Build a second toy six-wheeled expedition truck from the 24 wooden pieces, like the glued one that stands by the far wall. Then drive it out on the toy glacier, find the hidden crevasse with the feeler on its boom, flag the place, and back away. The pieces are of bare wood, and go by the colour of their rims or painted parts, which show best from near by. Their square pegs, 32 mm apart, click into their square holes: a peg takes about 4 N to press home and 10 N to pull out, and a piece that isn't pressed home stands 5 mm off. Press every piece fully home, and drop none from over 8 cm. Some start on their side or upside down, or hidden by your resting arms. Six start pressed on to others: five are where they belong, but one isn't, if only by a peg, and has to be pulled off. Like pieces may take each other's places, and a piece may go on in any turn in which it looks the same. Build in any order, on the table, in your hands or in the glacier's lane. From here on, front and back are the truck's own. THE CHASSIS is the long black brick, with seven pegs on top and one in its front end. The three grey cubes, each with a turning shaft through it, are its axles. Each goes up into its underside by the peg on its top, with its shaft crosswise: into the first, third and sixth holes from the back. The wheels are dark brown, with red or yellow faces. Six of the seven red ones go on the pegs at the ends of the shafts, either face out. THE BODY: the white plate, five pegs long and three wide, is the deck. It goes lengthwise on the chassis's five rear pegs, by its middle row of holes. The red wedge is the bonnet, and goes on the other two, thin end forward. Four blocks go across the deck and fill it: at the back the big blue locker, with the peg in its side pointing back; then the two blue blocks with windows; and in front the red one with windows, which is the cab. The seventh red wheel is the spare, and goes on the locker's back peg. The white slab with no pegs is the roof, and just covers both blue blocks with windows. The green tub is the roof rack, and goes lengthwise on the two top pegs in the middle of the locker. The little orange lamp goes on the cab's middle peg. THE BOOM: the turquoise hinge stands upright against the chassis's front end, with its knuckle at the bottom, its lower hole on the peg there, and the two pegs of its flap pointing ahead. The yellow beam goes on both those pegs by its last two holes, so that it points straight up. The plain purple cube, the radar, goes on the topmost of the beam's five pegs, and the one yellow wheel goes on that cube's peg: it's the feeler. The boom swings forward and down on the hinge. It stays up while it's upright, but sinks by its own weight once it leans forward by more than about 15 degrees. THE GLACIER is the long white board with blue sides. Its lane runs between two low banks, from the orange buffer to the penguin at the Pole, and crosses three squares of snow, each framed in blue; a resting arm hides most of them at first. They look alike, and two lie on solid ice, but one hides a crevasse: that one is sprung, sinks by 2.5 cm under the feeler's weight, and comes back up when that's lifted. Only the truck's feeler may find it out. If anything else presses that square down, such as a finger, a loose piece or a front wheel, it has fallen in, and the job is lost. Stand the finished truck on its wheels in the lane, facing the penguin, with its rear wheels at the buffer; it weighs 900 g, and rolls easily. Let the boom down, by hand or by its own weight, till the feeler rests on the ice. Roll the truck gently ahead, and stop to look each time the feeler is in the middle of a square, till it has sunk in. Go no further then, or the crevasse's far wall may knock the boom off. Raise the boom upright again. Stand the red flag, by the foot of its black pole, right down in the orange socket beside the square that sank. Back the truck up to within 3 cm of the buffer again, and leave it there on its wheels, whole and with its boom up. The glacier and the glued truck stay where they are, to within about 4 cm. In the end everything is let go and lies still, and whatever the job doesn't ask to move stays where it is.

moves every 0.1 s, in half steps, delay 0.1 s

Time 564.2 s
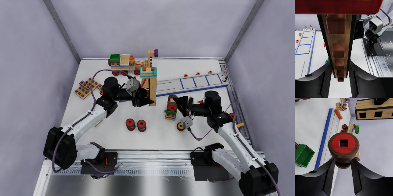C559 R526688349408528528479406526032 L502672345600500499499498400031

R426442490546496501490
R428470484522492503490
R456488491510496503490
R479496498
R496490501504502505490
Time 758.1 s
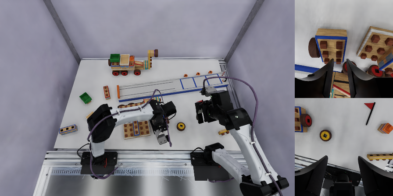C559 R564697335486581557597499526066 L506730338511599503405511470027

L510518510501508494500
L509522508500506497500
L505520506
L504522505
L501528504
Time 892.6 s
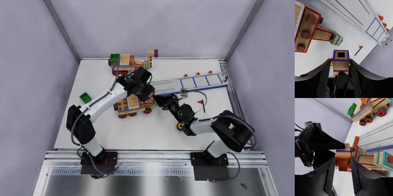C559 R504696365443491582537586535031 L499698368525585546561449561041

L498498501501500502460
L498498501501500502470
L498498501500500500470
L498498501500498500470
hold
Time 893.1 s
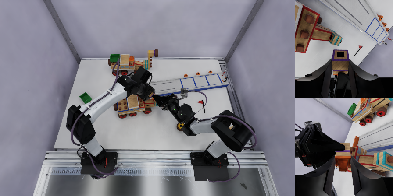C559 R504696365443491582537586535031 L499698368525585547561448560031

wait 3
R502502496 L482498516504492505490
R502506493 L467496532509486508490
R506508491499498498490 L455494543514482512490
R506510488 L447494549516478515490
R508510487 L440494557517476517490
R508512487 L440494557517476517490
R508512487 L435492563520474517490
R508514487 L430492567521472519490
R509514486 L426492572523470521490
R508514484498498497490 L422492576524468522490
R510516483 L417490579525466524490
R510516483 L413490584526464525490
R510518483 L410490587528462524490
R508518484 L408490588528462524490
R508518484 L408490588528462524490
R508516484 L408490588528462524490
R508518484 L408490588528462524490
R508518484 L408490588528462524490
R508518484 L408490588528462524490
R508516484 L408490588528462524490
R508516484 L408490588528462524490
R506518485495494496490 L408490588527464527490
R504520485495490496490 L410490587527466527490
R502520486495488496490 L410490587527468527490
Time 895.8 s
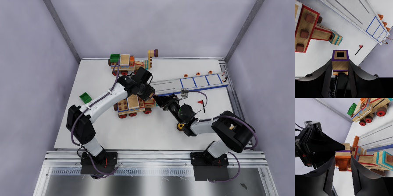C559 R504696364443492582537586535031 L499698368525585547562449559031

R501520484496486495490 L411490588527468527490
R501518484499490498490 L411490588526468525490
R501516484501494502490 L411492588524466522490
R502516486500498500490 L411490588525462521490
R502516486497502500490 L410490587527458523490
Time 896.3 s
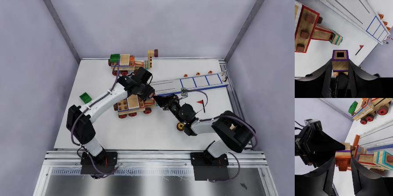C559 R504696364441491580536586536031 L496698371522584549562449560031

R501516494495504496490 L448488551520474517490
R498518494491502492490 L487488520516490511490
R499520496491498492490 L500490510510500507490
R499520496491494492490 L501492512508504504490
R498522497494494495490 L501492512504502499490
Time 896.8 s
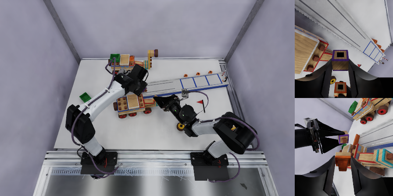C559 R505696363441491580536586536031 L486698379505581559559450564031

R496522498495496496490 L501494512
R497518500 L503494510
R498518501 L504494509
R498518501 L505494506
R498516501 L504496505
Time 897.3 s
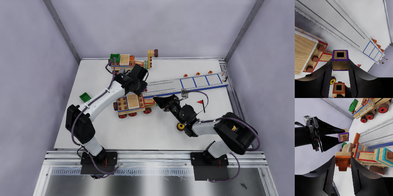C559 R504696362440492580536586536031 L487697379506580560559449563031

R500514500 L502496503
R500508500 L502498503
R502504499
R502504499
L501496502
